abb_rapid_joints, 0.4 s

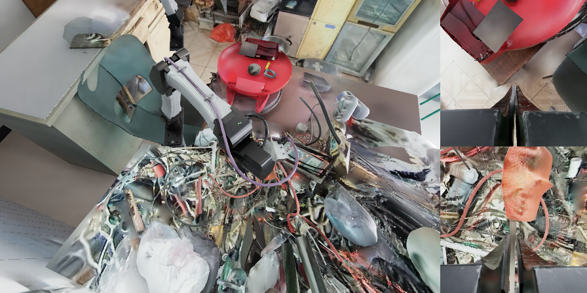R joints -50 107 95 -62 -23 -53, 282 -588 150, 46 5 -89, 11 -99 0, 7. L joints -18 67 66 -44 34 40, 265 141 246, 38 -71 -59, -92 -36 -16, 0. Camera 171 -829 810, 3 45 -89, 100 -7 0
T_ROB_R: MoveAbsJ [-50.5,106.8,94.9,-62.1,-22.7,-53.3], vmax, fine, tool0;
T_ROB_R: g_MoveTo 7.1;
T_ROB_L: MoveAbsJ [-18.4,66.8,66.0,-44.1,33.8,40.3], vmax, fine, tool0;
T_ROB_L: g_MoveTo 0.0;

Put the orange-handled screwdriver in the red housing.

T_ROB_R: MoveAbsJ [-35.1,95.2,100.1,-79.8,-30.0,-73.3], vmax, fine, tool0;
T_ROB_R: g_MoveTo 0.0;
